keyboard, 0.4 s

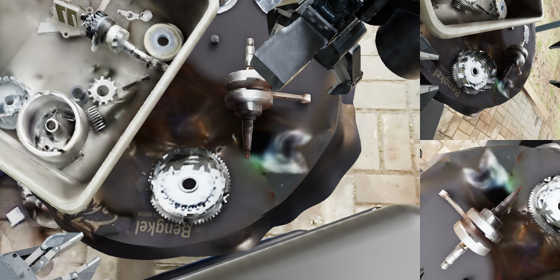R 132 680 257, -12 99 -9, -68 -2 73, 107. L -167 665 -9, 60 64 47, 62 0 -79, 32. Camera 797, 0 98 21, 100 0 0

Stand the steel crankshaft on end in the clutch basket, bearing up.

R> a21 f9 s6 k1 q15 l8
